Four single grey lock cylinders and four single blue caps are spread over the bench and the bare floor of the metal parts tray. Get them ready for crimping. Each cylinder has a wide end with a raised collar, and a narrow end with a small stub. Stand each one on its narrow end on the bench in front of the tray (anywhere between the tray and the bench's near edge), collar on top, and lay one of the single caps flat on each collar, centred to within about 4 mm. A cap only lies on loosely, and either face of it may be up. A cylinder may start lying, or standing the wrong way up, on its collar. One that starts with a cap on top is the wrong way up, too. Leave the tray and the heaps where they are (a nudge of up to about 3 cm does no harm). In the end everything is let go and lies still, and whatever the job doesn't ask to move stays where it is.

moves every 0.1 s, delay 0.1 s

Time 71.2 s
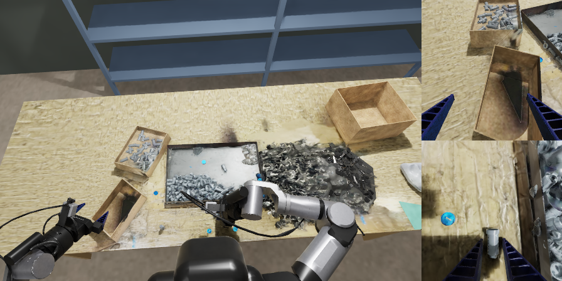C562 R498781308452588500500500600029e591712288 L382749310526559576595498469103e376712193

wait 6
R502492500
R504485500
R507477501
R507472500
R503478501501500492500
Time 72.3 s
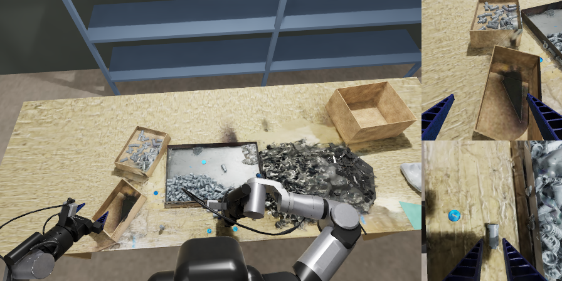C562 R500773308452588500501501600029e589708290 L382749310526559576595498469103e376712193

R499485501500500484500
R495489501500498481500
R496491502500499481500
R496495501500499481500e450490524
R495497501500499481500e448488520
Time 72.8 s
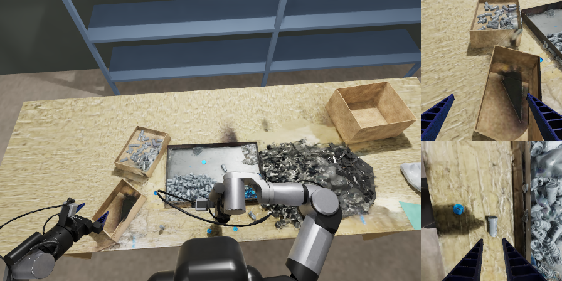C562 R499767308483599500500500600029e571701299 L382749310526559576595498469103e376712193

R495501501499500481500
R497503502500500482500
R499503501500500488500
R499503500500500491500e477481500
R500504500500500491500e475479499
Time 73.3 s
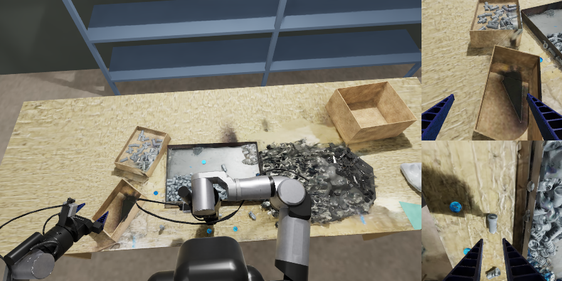C562 R498769307509600499500501600029e550697304 L382749310526559576595498469103e376712193

R500505502501499490500
R500505501500500490500
R500503500500500494500e483492498
R500500501e494491498
R501499502
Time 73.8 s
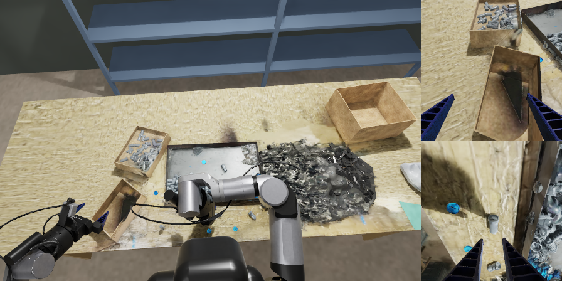C562 R497771308521598501499500600029e541692304 L382749310526559576595498469103e376712193

hold
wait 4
R501508500
R501515500
R501516499
R501513498e497496499
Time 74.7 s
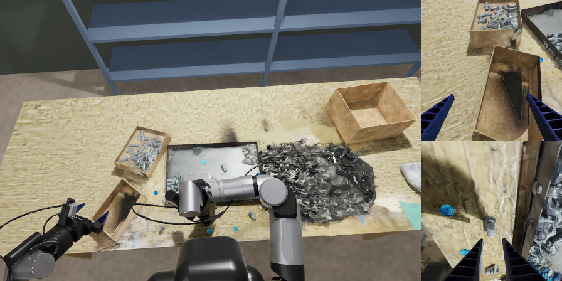C562 R498775308522598501500499600029e541692304 L382749310526559576595498469103e376712193

R501510498e497492498
R501507500
R500506500
R500506500
R500507499
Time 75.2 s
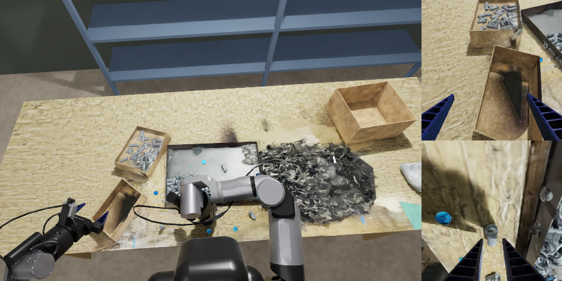C562 R498778308522598501500499600029e540692304 L382749310526559576595498469103e376712193

R500507499
R499506499e497497499
R499504499499500500480e497496499
R500501500500499500480
R500500501500500500489
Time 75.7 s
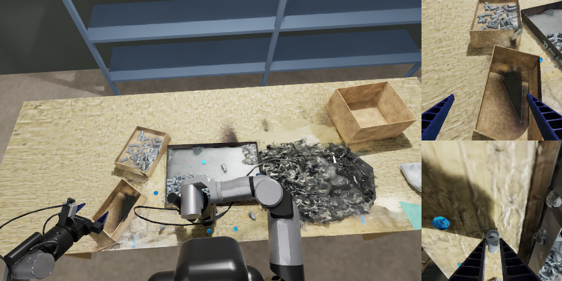C562 R498781308522598500499500600013e539692304 L382749310526559576595498469103e376712193

hold
hold
hold
R500500500500500500506
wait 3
R500494500
R500489500
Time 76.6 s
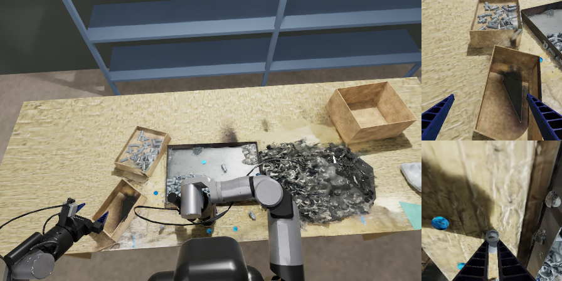C562 R498780308522598500499500600013e540691303 L382749310526559576595498469103e376712193

R499483500
R499480500
R496486500501498508500
R493493499501497516500
R491497496501496519500
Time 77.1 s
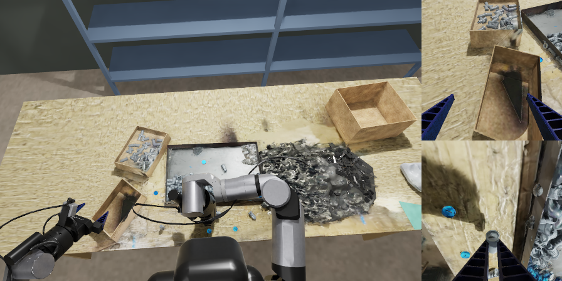C562 R497773308514599501498499600013e544688303 L382749310526559576595498469103e376712193

R489497495501496520500
R488497494500496520500
R488497495500497519500
R486497495500497519500
R485497495500497519500
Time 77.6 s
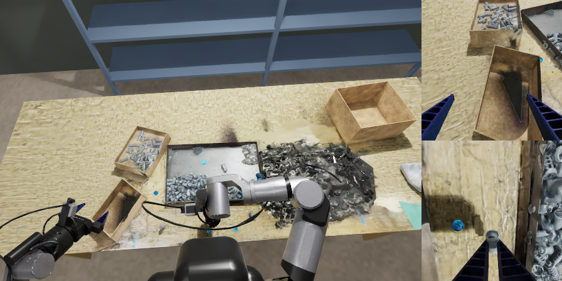C562 R490771306475597501492497600013e567690300 L382749310526559576595498469103e376712193

R484497495500498519500
R483497495501499520500e531522489
R482498495501500520500e528524488
R481498494499500519500
R479498496499501519500
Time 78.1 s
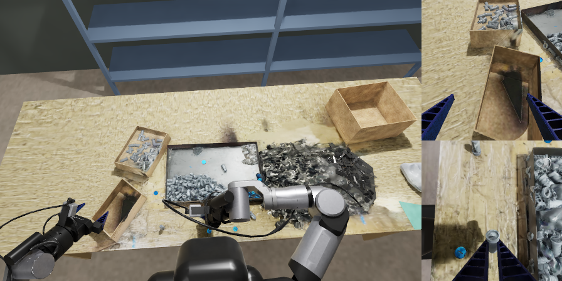C562 R481770305446584501492494600013e581698295 L382749310526559576595498469103e376712193

R479498497500502519500
R479499496500503519500
R478500496499504519500
R478501496499504519500e510536489
R479501497498505519500e507541487
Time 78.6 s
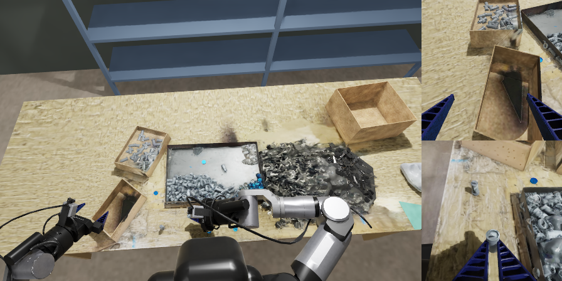C562 R469769304418558505500492600013e588712289 L382749310526559576595498469103e376712193

R479501497497507519500
R482502499498507516500
R489502499498504510500
R492501501498504510500
R491500503499505512500
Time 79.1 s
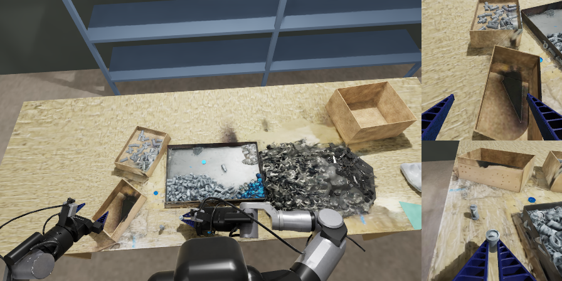C562 R461769304407535511511496599013e590730283 L382749310526559576595498469103e376712193

R492502500498505511500
R495501501499504506500
R498503501499502502500
R500504501
R500505501
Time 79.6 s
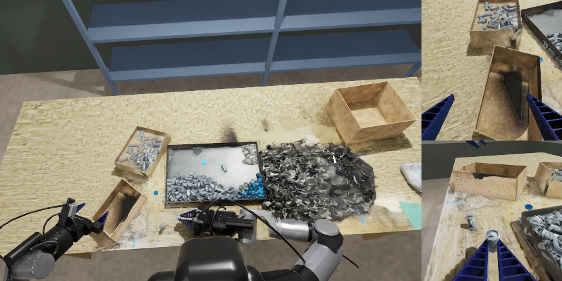C562 R458770304405526516516500599013e589739277 L382749310526559576595498469103e376712193

R500506500
R500506500
R500503500
hold
hold
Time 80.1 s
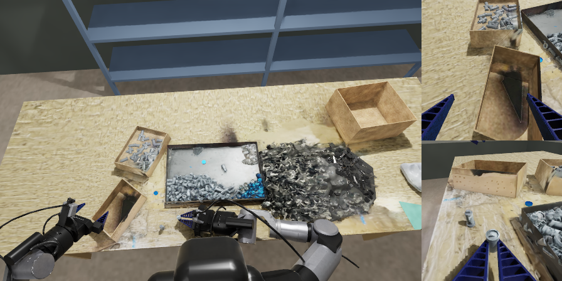C562 R458772304405526516516500599013e589739277 L382749310526559576595498469103e376712193

hold
R500503500
R500505499
R500507499
R500506499
R500505500
R500504500
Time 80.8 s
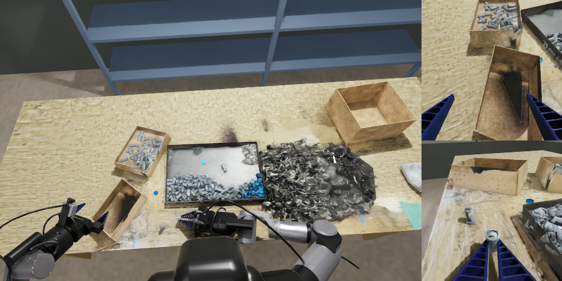C562 R458775304405526516516500599013e589740276 L382749310526559576595498469103e376712193

R500504500
R500503500500500500517
R500501500500500500517
R500500500500500501511
hold
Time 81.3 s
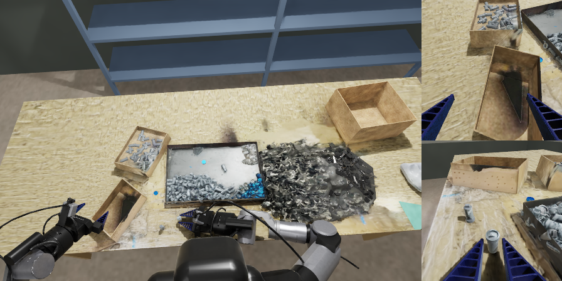C562 R458775304405525516516500599029e589740276 L382749310526559576595498469103e376712193

hold
hold
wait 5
R506493499
R511485498
R516476496
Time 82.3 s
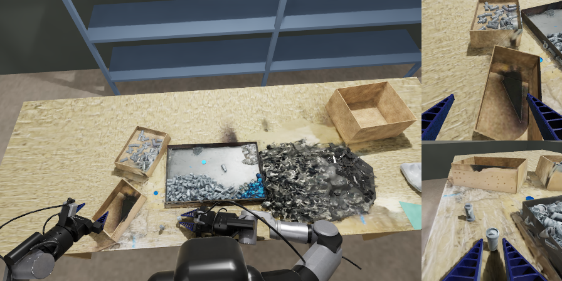C562 R461774303405526516516501599029e591738276 L382749310526559576595498469103e376712193

R518471496
R515477506497504495500
R510483515493509490500
R510485520492511488500
R511485523493511489500
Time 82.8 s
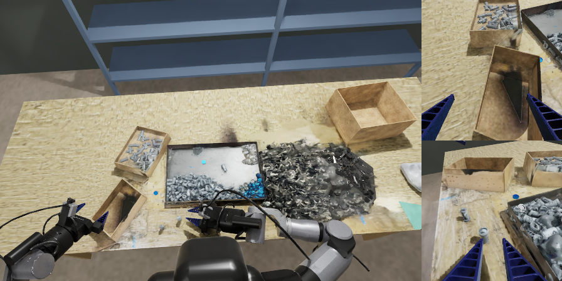C562 R469766308411540523528507596029e595730277 L382749310526559576595498469103e376712193

R513486527493511489500
R515488528493511489500
R517489532493511489500e489485519
R519491533493511489500e488486518
R511493522496507494500
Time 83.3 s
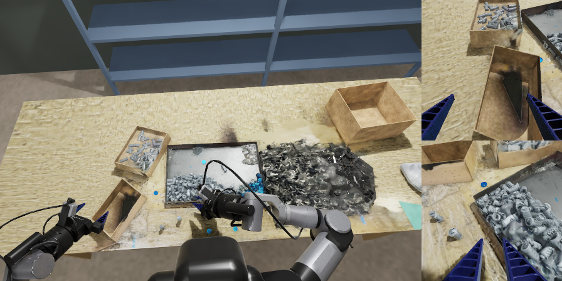C562 R478762322428562532549513586029e590723286 L382749310526559576595498469103e376712193

R512494522496507494500
R517498526492509491500
R513496524495507493500
R514497523495507493500
R519500525492508490500
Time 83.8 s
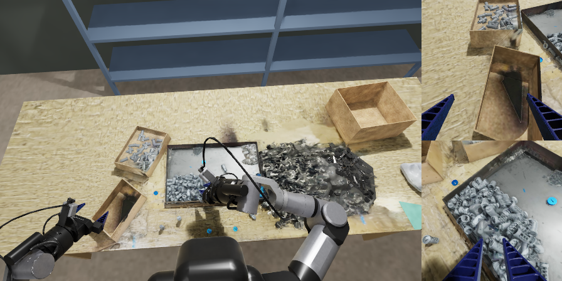C562 R484761333441574533561514578029e584717292 L382749310526559576595498469103e376712193

R514498522495507493500
R514500522495507493495
R519504525492509490495
R514501521495507493500
R514502519494506492500
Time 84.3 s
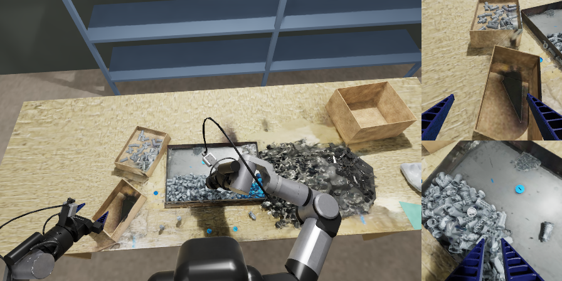C562 R493762345457585531573512568025e576712298 L382749310526559576595498469103e376712193

R519506523491508489500
R521506528490510488500e466493515
R519507523491510488500e466493513
R511504514494507493500
R509503512495505493500
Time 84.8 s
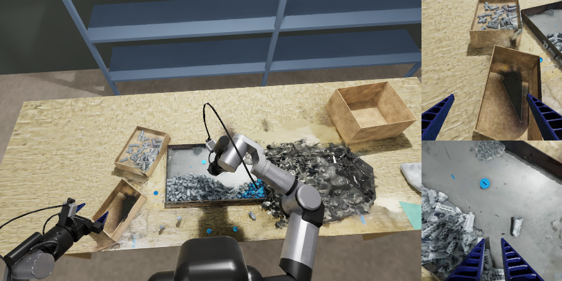C562 R501765355477595522583507555025e563708303 L382749310526559576595498469103e376712193

R511505511495506492500
R509504510496506493500
R508503508496504494500
R506503506497504495500
R505502505497504495500
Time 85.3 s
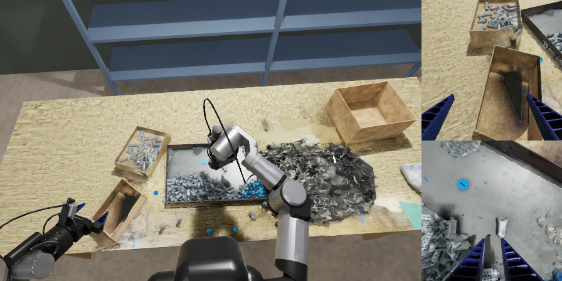C562 R505768359489598516587501549025e553705305 L382749310526559576595498469103e376712193

R505502504497503495500e483490501
R504501504498503496500e484490501
R505501505499503496500
R503502504498503496500
R503502503498502496500
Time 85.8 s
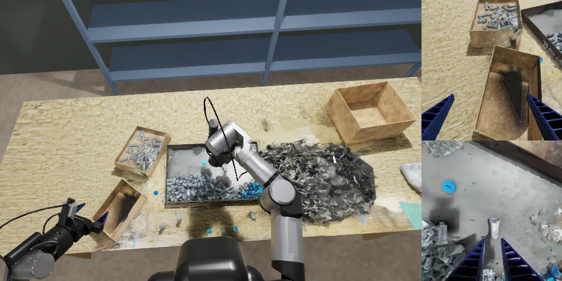C562 R507770361498599512590496544025e545703305 L382749310526559576595498469103e376712193

R503500502
R502499501
hold
hold
hold
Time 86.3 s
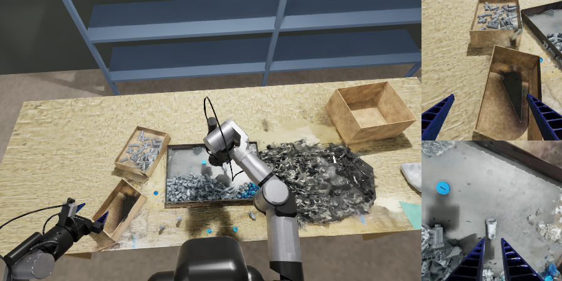C562 R508770362500599511590495543025e541703305 L382749310526559576595498469103e376712193

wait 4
R500508500
R500514501
R500517500500501500500
R500514500
R500510500
R499508500
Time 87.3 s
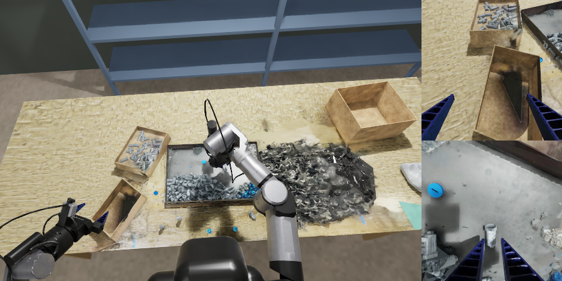C562 R508775362501599511591494542025e541705305 L382749310526559576595498469103e376712193

R499507500
R500507500
R500507501
R500508501
R500507500500501500500
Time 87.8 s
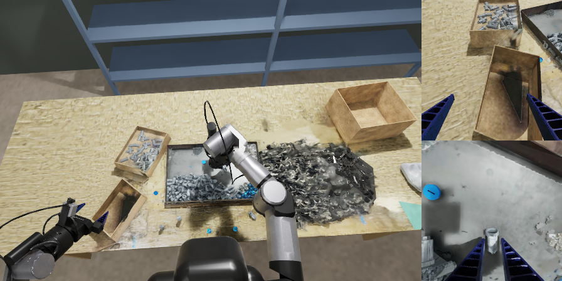C562 R508779362501599511591494542025e540707305 L382749310526559576595498469103e376712193

R500504500500501500485
R500502500500501500485
R500501500500500501491
hold
Re499497500
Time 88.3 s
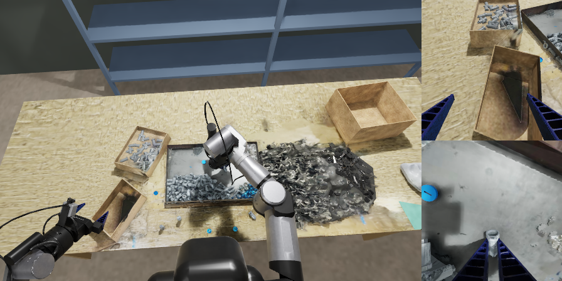C562 R508780362501599511591494542013e540707305 L382749310526559576595498469103e376712193

Re498497500
R500501500500500499506
hold
hold
hold
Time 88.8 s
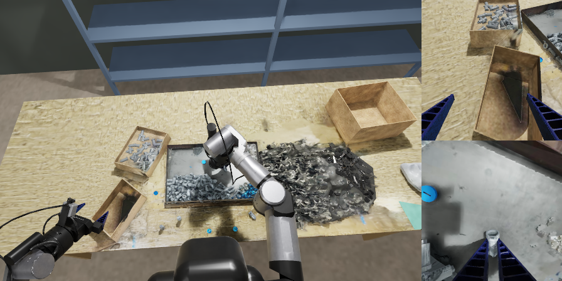C562 R508780363501599512591494542013e540706305 L382749310526559576595498469103e376712193

hold
R500495499
R500489499
R500482501
R500478502
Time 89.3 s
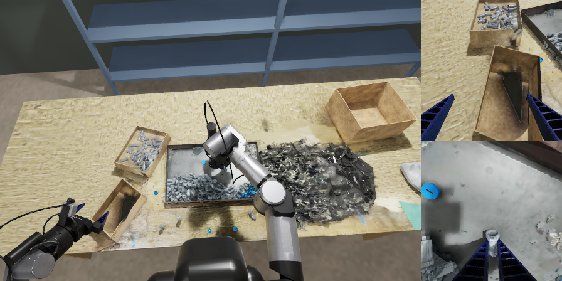C562 R508777362501599511591494542013e545705304 L382749310526559576595498469103e376712193

R500482497506498506500
R501487492511495512500
R502491486514491514500e579503488
R499491484514491513500
R500491483513491512500
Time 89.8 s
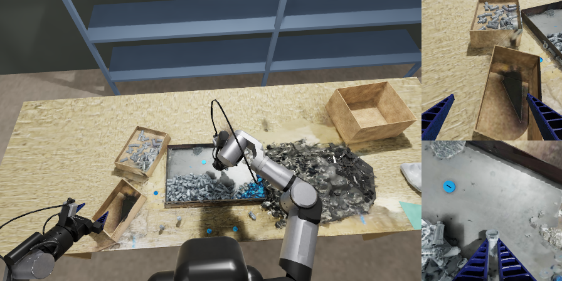C562 R509770359482594528588503548013e567704300 L382749310526559576595498469103e376712193

R501491484513492513500
R501492483514493513500
R502492482514493513500
R502492480513492513500
R503492480513493512500
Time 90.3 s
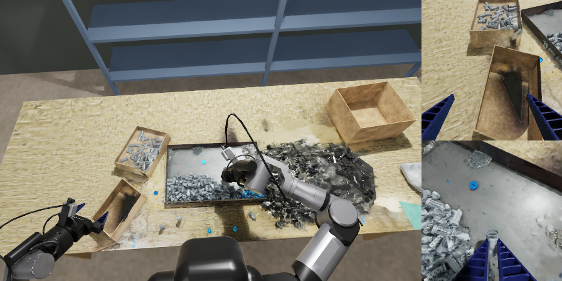C562 R510765352456577545579510560013e593705286 L382749310526559576595498469103e376712193

R503492479513493512500
R503492478513493513500
R505493478513494513500
R506494476512494512500
R506495475512494512500
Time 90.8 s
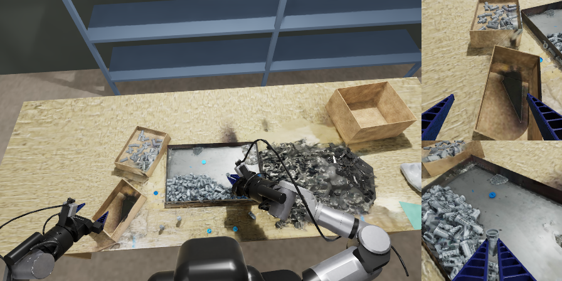C562 R512760342434551555569511572013e608705265 L382749310526559576595498469103e376712193

R506494475513495513500e514508461
R507496472513495513500e513522456
R509494471513496513500
R512494469513497513500
R512495468514497513500
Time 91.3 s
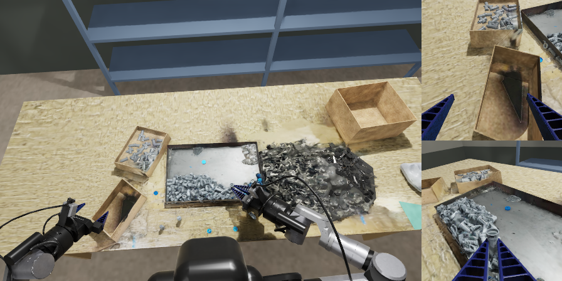C562 R515756330421522557560507580013e614710247 L382749310526559576595498469103e376712193

R513498468513499512500
R515500468511501511500
R512501475508501508500
R512504476506503506500
R513505471506505506500
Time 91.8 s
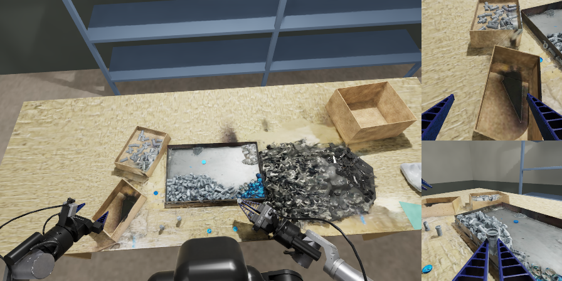C562 R522754314419493558558501581013e613719226 L382749310526559576595498469103e376712193

R515507468506506506500
R509505480504504504500
R510509481500507502500
R513512475500511501500
R513513473499512501500
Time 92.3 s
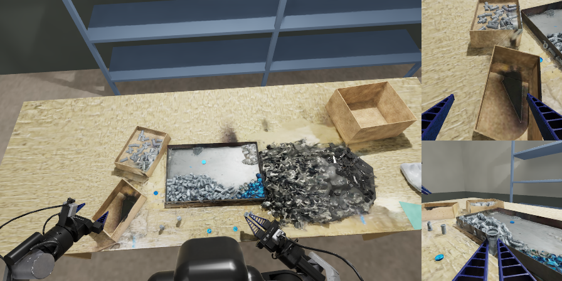C562 R529758301428485568568499573013e607722210 L382749310526559576595498469103e376712193

R511514479497514499500
R510515484496515498500
R507512488496511499500
R505511492496510499500
R504511495497510499500
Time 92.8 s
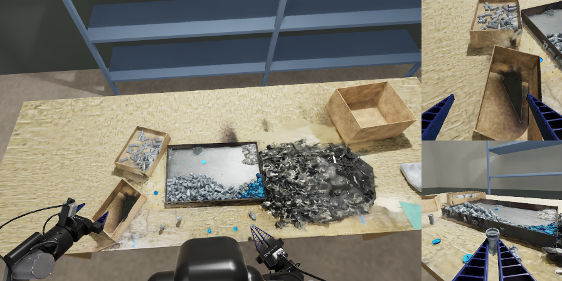C562 R534765293444491583583499556013e598721193 L382749310526559576595498469103e376712193

R503509496497509500500
R502507497497508499500
R501504498498505499500
R500503499
R499505500
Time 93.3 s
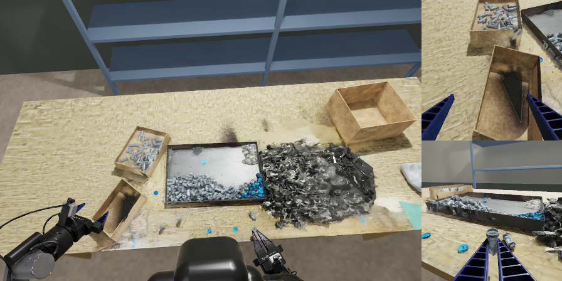C562 R535769292454495589589500546013e591722186 L382749310526559576595498469103e376712193

R499506500
R500505500
R500505500
R499504501
hold
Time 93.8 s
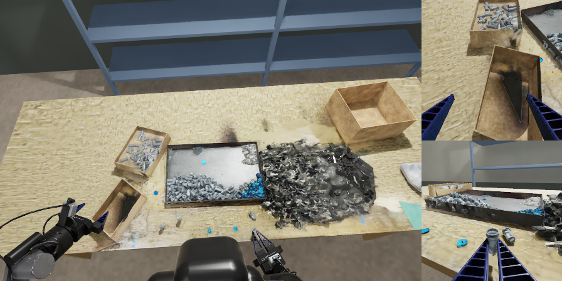C562 R535771292454495589589500546013e591724186 L382749310526559576595498469103e376712193

hold
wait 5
R500502500
R500505499
R500506499
R500506500
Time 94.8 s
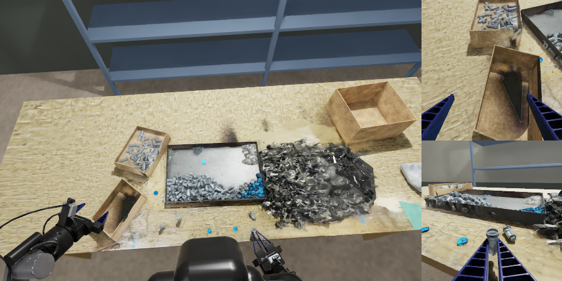C562 R535773291454495589589500546013e590725187 L382749310526559576595498469103e376712193

R500504500
R500504500
R500504500
R500502500501500501517
R500500500501500501517
